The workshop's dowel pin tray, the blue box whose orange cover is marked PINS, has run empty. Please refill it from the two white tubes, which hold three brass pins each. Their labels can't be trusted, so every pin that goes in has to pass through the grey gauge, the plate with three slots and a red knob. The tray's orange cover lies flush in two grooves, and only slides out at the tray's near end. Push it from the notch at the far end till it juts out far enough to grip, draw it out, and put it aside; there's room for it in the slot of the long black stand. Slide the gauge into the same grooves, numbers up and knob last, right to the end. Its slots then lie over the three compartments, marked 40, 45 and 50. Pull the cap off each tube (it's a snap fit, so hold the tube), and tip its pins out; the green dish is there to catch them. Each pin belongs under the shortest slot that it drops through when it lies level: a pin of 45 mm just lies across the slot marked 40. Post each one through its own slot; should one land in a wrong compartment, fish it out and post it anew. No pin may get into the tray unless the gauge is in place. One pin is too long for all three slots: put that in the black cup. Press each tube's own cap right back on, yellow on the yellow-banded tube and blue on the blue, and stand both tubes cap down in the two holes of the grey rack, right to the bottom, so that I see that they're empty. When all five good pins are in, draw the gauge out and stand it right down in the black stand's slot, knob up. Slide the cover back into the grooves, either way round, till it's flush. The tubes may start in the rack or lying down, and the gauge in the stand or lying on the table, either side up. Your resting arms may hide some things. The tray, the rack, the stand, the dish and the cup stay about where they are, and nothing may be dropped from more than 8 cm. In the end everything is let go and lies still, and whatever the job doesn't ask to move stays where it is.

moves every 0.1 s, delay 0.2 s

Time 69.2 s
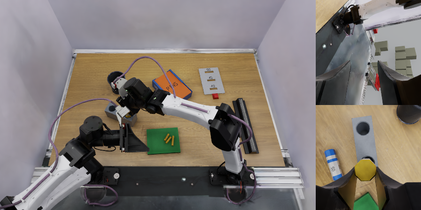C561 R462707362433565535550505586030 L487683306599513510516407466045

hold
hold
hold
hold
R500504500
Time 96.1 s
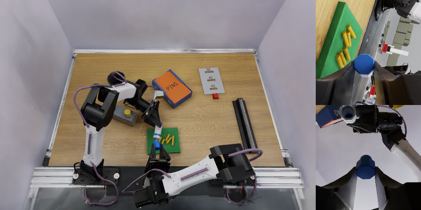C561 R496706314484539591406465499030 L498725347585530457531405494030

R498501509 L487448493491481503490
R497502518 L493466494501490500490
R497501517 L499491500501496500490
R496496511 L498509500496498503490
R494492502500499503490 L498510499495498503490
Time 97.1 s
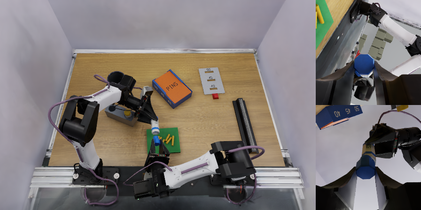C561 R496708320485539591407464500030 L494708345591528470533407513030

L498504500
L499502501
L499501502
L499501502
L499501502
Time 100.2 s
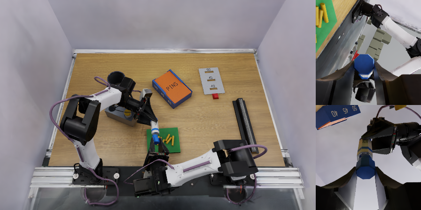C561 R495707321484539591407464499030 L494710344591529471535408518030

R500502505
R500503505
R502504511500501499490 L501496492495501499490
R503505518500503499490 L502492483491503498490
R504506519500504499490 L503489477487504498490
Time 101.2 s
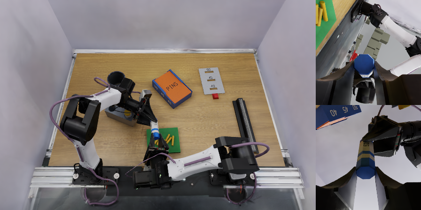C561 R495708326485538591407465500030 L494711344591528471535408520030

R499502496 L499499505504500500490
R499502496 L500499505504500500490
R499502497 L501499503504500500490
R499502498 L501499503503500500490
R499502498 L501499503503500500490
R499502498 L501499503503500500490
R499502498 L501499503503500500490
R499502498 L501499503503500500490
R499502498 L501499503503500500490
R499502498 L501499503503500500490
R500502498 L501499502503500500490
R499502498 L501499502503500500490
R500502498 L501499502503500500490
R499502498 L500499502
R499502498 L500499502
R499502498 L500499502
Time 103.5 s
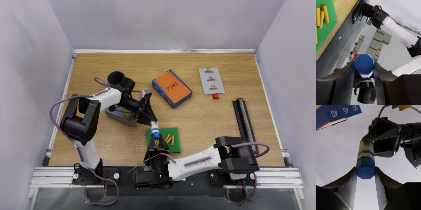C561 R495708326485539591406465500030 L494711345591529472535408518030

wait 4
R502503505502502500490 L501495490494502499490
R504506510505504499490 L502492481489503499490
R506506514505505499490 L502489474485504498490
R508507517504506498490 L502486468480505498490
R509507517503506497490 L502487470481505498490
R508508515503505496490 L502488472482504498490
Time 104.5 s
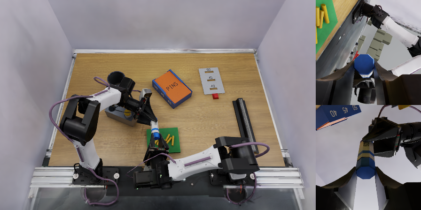C561 R495708326485537592407463499030 L494710344591529471535408517030

R508508515503505496490 L502488473482504498490
R508508515503505496490 L502488473482504498490
R503506506503502497490 L500495490492501499490
R499504497503499497490 L498503507502498500490
R499504497503499497490 L498503507
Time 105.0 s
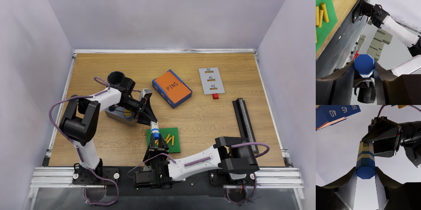C561 R495708326484537592407462499030 L494710344591529471535408517030

R500504499503500497490 L499502506
R500504499503500497490 L500502504
R500504499503500497490 L500502504
R500504499503500497490 L500502504
R500504499503500497490 L500502504
R500504499502500497490 L500502504
R500504499 L500502503
R500503499 L500501503
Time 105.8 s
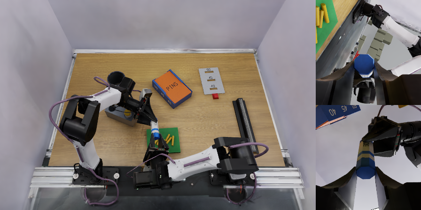C561 R495708326485535593407464499030 L494711344591530472535408516030

R500502499 L500501502
R500502499 L500501502
R500502499
R500502501 L501501498
R500502502 L501501496
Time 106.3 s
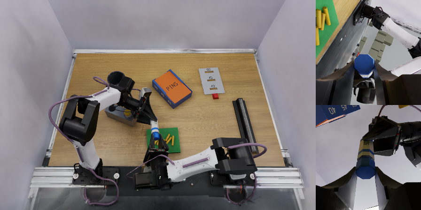C561 R495708325485534593406465498030 L493711346592530474535407514030

R499502501 L501501496
R499502501 L501501496
L501500496
L501499496
L500499497
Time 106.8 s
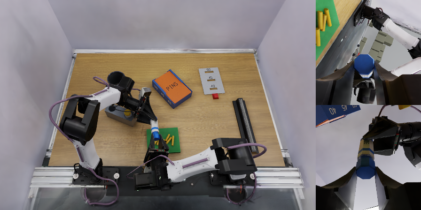C561 R495709325485535593406466498030 L493711346592530473535407515030

L500499497
R501502511501502501490 L501494485492502499490
R503504520502504501490 L502489472486505499490
R505505524502505501490 L503486464481506499490
R507505524501506500490 L503482457476507498490
R507504519500505499490 L502481461477506497490
R508503519500505499490 L502481462477505497490
R508503519500506499490 L502481462477505497490
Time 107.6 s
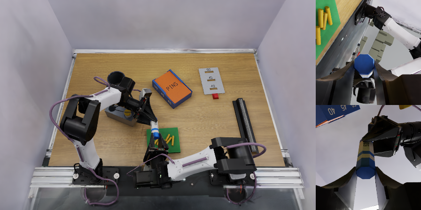C561 R495710327485533593407464498030 L494712345591531472536408515030

R508503519500506499490 L502481462477505497490
R502501508500502500490 L500489482489502498490
R497499498500498500490 L498497503501499499490
R497499498 L499497502
R497499499 L499496502501499498490
L500496500
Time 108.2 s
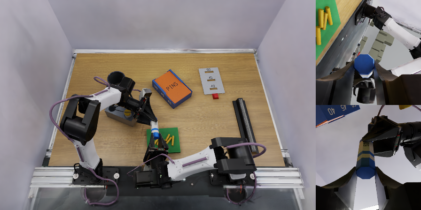C561 R495710327485533593406465498030 L494712345591531472536408515030

L500496500
L500496499
L500496499
L500496499
L500496499
L500496499
L500496499
R499500500 L500496499
L500497499
R499500500500500500517 L500496499
R499500500500500500517 L500496499
R499500500500500500516 L500496499
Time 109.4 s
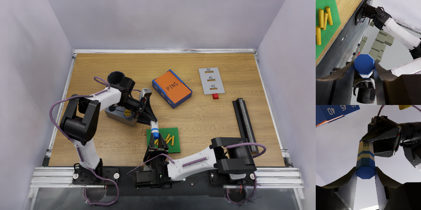C561 R495710327485533593406465497030 L494712345591531472536408515030

R501498501 L500497498
R503496502 L499498497
R503496502 L499498497
R503497502 L499499497
R512490483503502498500 L499499497
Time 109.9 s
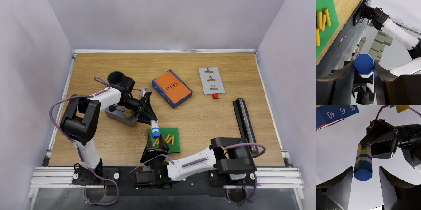C561 R494711326484535592407464497046 L494711346591530473535408516030

R521484463504504498500 L499500497
R515486463503502499500 L479483508519499503490
R511492475503501499500 L459467519538498506490
R513496498503503498500 L444460531551496508490
R510495506503504500500 L439462537558494510490
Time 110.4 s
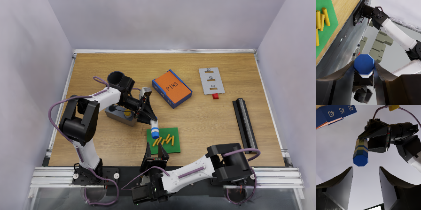C561 R494708314481535592407464495046 L491707346592531476534406507030

R506495506502503501500 L440478532554494513490
R505496505502502501500 L442492529549494515490
R504496505502502500500 L442497532548493516490
R504496505502502500500 L442498534549492517490
R503496505502502500500 L442501535551492519490
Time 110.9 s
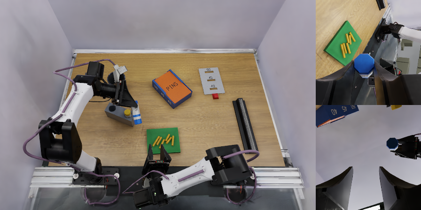C561 R495708314483535592406465496046 L469692358591540513541423451030

R502496504 L443505535551492520490
R501497503 L445513536550493522490
L446516538550493523490
L453525534545494523490
L458529531541494522490
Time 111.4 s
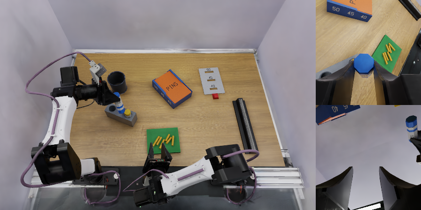C561 R496707315485534593406465497046 L451691366582535545555469423030

L473529521524495515490
L484526514510496508490
L489515512504496505490
L490511511502496504490
L491510510501496504490
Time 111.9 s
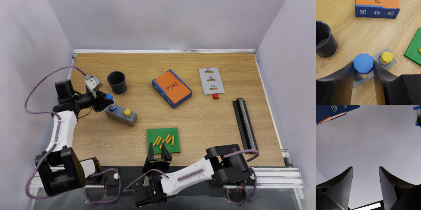C561 R496707315485533593406465497046 L444700369577531555559496420030

L491510509500496504490
L491510509500496504490
L491510508500496504490
L492510508500496503490
L493509506499497503490
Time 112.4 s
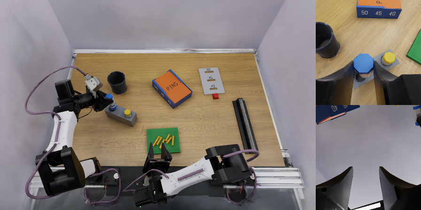C561 R496707316485533593406465497046 L444701370577531556560498420030

L495505504
L497501502
L498498501
L499497500
L500497500
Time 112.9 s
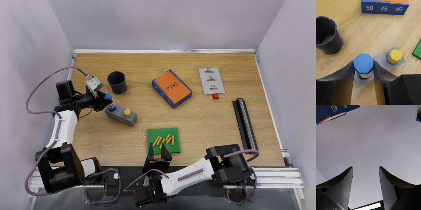C561 R496707316485533593406465497046 L442704371574534558562498422030

L501497500
L501497500
L501497500
L501497500
L501497500
L501497500
L501497500
L501497500
L501497500
L501498500
hold
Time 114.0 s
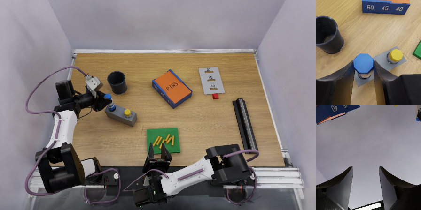C561 R496707315485533593406465497046 L442703371574534558562499422030

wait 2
L501502498499500500490
L500505497498500501490
L500506497
L499508497498500503490
L499506498498500503490
L499506499
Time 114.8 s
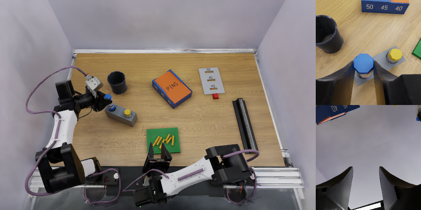C561 R496707315484533593407465497046 L442704371574534558562498422030

L499504500
L498504501
L498504501
L498504501
L499504501
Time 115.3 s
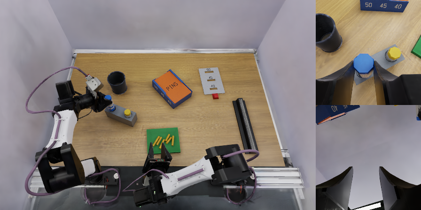C561 R496707315484533593407465497046 L442704370574536557562498421030

L499503501
L499502501
L499502500
hold
hold
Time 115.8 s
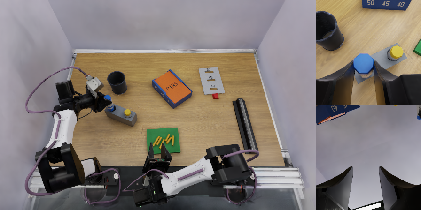C561 R496707315484533593407465497046 L441705370573537558563498422030

hold
L501503500
L501506500
L501509500
L500511500
L500511500
L501513498
L501516497
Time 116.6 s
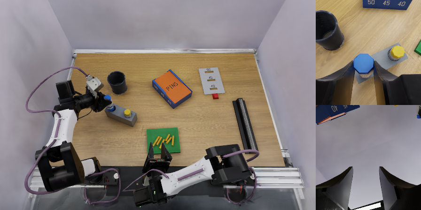C561 R496707315484533593407465497046 L441706371573537558563499422030

L501518496
L501519496
L501518497
L501518496
L501521495497499499490
